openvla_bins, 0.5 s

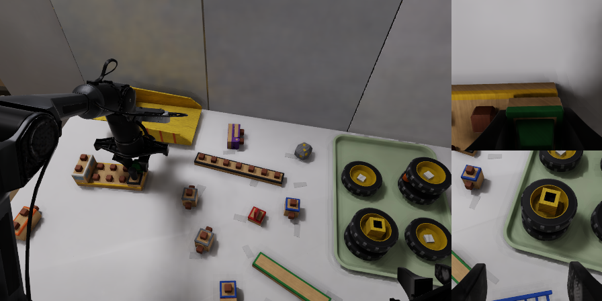R 275 173 473, -7 -12 99, 100 -7 6, 51. L -210 36 812, 0 62 78, 100 8 -6, 31. Camera 693, 0 -62 -78

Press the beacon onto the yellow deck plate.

128 128 128 128 128 128 129 128 133 132 126 128 128 0
